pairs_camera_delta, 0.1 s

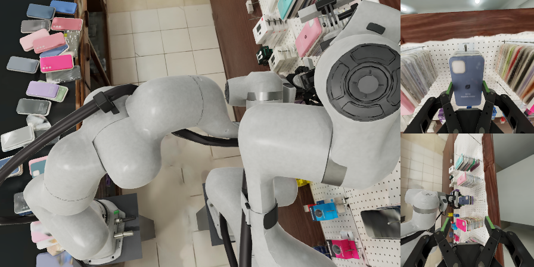R 278 -140 559, 37 -28 89, 84 -31 -44, 91. L 411 -148 891, 97 -9 21, 15 94 -30, 75. Camera 1423, 8 -32 -94

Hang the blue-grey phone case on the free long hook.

R: position x=+0 y=+0 z=+0 | L: position x=+1 y=+1 z=-2 rotation rx=-0.5 ry=+0.9 rz=-0.3 grip=+15
